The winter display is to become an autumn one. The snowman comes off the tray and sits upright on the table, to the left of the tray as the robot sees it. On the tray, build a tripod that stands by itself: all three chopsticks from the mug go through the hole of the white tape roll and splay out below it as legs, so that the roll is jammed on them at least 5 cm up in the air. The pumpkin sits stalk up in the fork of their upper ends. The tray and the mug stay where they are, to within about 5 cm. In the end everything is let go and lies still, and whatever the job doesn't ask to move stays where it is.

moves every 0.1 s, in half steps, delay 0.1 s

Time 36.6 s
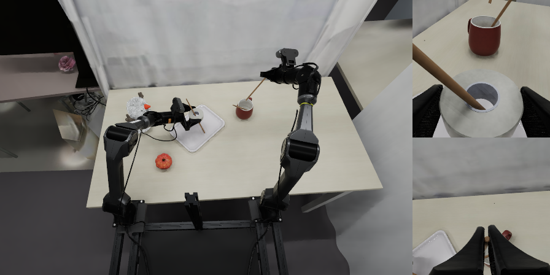C561 R562671419466562571594524524004 L489726404587534536539498408074

R451466471509488488497
R444462467511486489497
R434458461511484485497
R452470469509488488497
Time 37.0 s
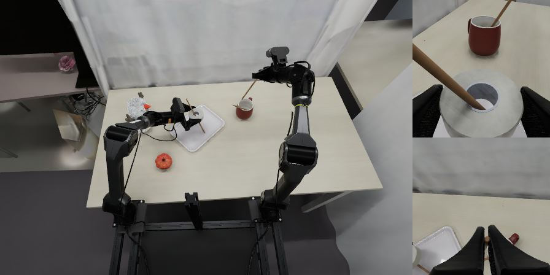C561 R554666416464561571593518532004 L489726404587534536539498408074

R452474469509488488497
R446472467509486488497
R436470463511482487497
R453476470509488490497
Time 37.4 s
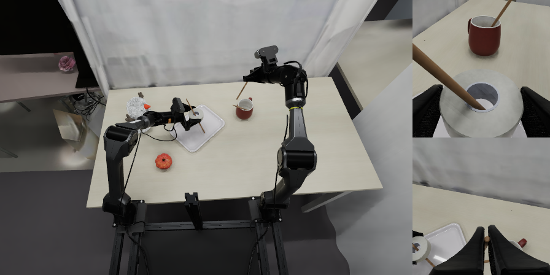C561 R542662410461560570590509543004 L489726404587534536539498408074

R452478469509486490497
R442478465511484489497
R432478460513480485497
R452480469511486489497
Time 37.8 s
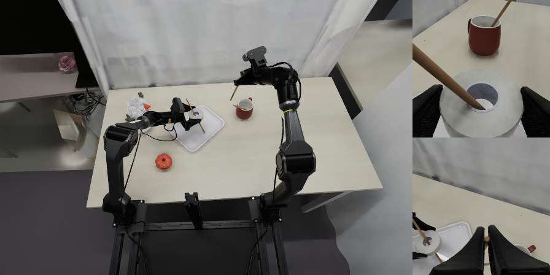C561 R533659406458560568586503551004 L489726404587534536539498408074

R451486471509486488497
R445490471511484489497
R432490464511480487497
R451488473510486491497
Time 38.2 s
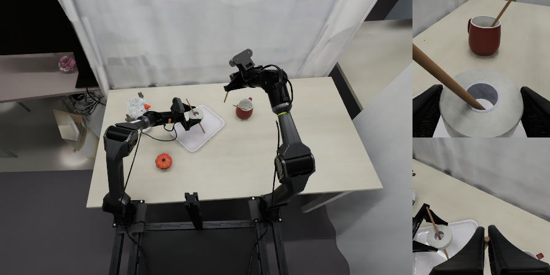C561 R523659401455561565580495560004 L489726404587534536539498408074

R451492475509486490497
R443496473511482489497
R432498468511478487497
R451496477510486491497
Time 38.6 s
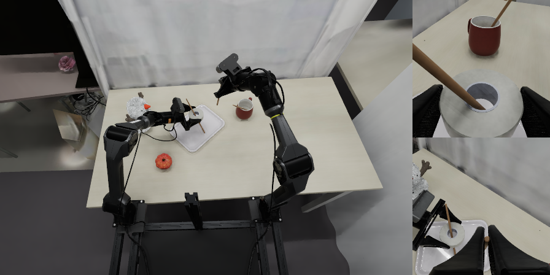C561 R512659396452562562572488568004 L489726404587534536539498408074

R451504479509486488497
R443512481509484486497
R433518479509480484497
R429522476507480486497
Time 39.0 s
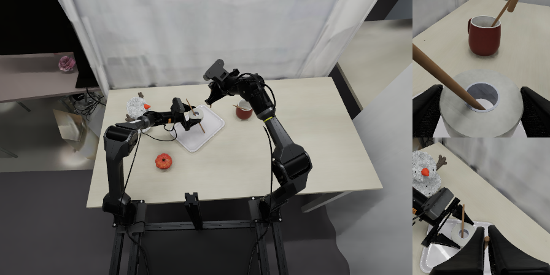C561 R500661390449564558562480576004 L489726404587534536539498408074

R435520479507482486497
R445518483507484488497
R462510490506490492497
R472508495506492494497
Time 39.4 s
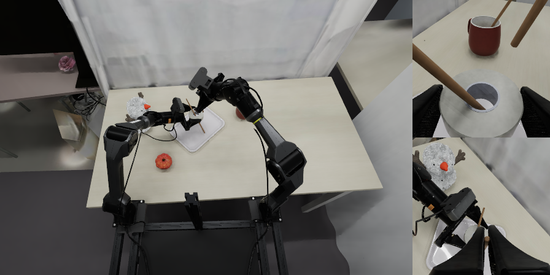C561 R490665385448567553552475582004 L489726404587534536539498408074

R474508495506494494497
R476506497506494496497
R478506497506494496497
R482504499504494496497
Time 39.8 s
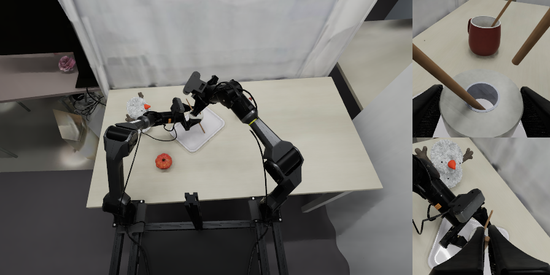C561 R487667384448568552548473583004 L489726404587534536539498408074

R486502501504496496497
R486504501504496496497
R486504497
R488504497504496496497
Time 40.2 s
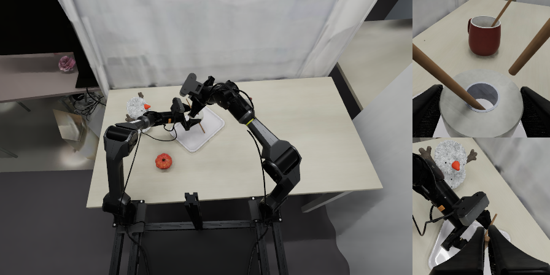C561 R484668383448568551545471584004 L489726404587534536539498408074

R492502500
R496500504
R500500504
R500498504
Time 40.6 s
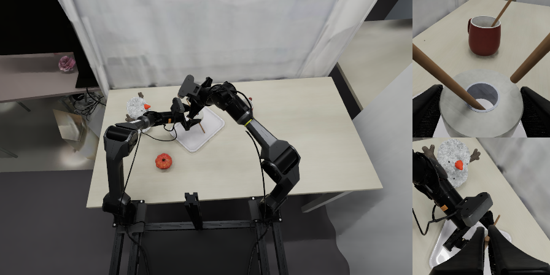C561 R483669382448568551544470585004 L489726404587534536539498408074

R500498504
R500498504
R500498504
hold
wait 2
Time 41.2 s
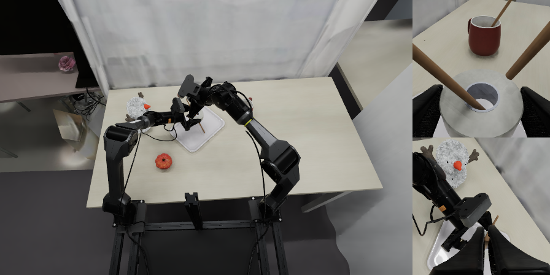C561 R483668383448568552544469584004 L489726404587534536539498408074

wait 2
R500504504
R500506506498500500497
R499510512496500502497
R499514516
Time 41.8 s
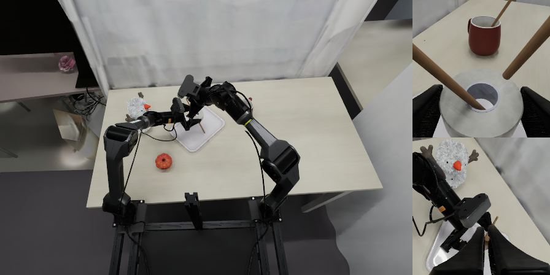C561 R482669383448568552543469585004 L489726404587534536539498408074

R501518520
R501522520496502504497
R501530518496502504497
R501538516494500502497
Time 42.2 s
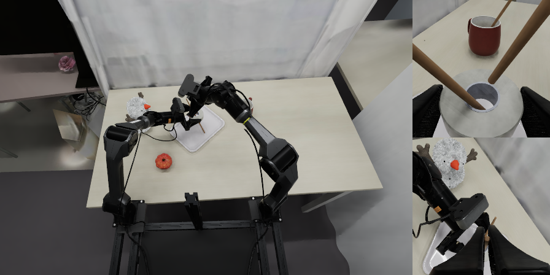C561 R483671386447568552543469585004 L489726404587534536539498408074

R501542514
R503542514
R503544512
R503544512
